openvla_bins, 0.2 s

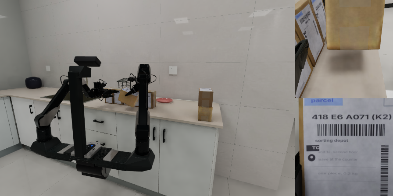R -153 -37 1186, -78 45 43, 30 -34 89, 82. L -273 -36 1230, 96 3 -29, -28 36 -89, 105. Camera 371, 0 -97 -22

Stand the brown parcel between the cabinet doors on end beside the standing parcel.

127 128 128 129 127 128 150 128 128 128 128 128 128 255
